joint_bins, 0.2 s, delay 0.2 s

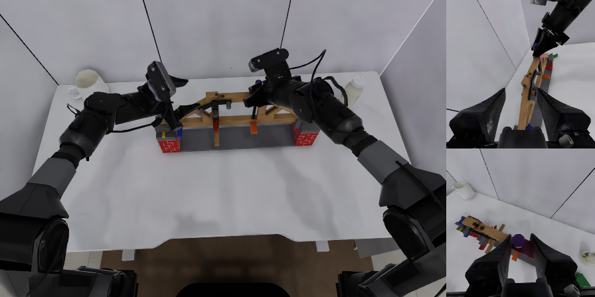R joints 32 104 -89 -4 32 4, 449 -52 259, 65 35 -68, 48 -88 0, 33. L joints -8 91 -68 -71 42 110, 413 121 279, 55 -70 -46, -83 -45 -31, 59. Camera -5 23 834, 44 2 -90, 1 -100 -2

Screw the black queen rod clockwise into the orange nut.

117 132 122 168 143 72 87 128 128 128 128 128 128 152
